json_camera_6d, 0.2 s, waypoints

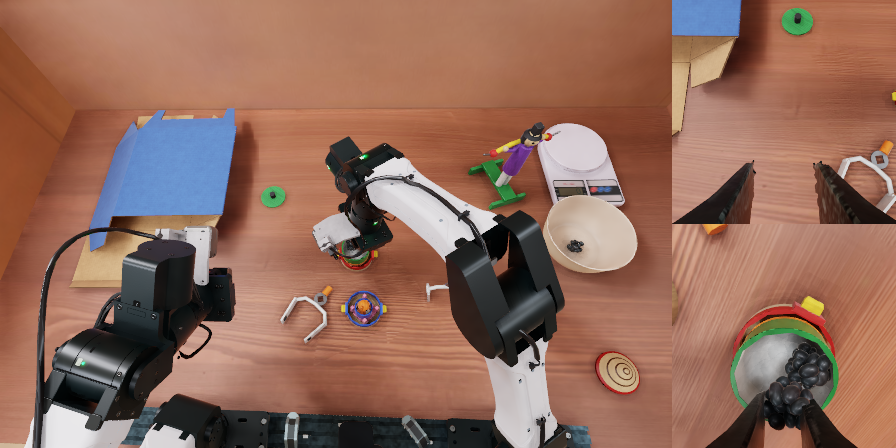R 50 36 743, -4 48 88, -42 -80 42, 19. L -187 80 576, 5 -23 97, 100 1 -5, 33. Camera 752, -4 -44 -90
{"right": {"position": [0.050, 0.036, 0.743], "rotation": [-0.908, 0.350, -0.231, -0.418, -0.804, 0.423], "gripper": 0.019}, "left": {"position": [-0.187, 0.080, 0.576], "rotation": [-0.003, -0.972, -0.234, 0.999, 0.009, -0.051], "gripper": 0.033}}

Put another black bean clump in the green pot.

{"right": {"position": [0.052, 0.035, 0.744], "rotation": [-0.915, 0.338, -0.220, -0.402, -0.814, 0.420], "gripper": 0.007}, "left": {"position": [-0.187, 0.080, 0.576], "rotation": [-0.003, -0.973, -0.233, 0.999, 0.009, -0.052], "gripper": 0.033}}
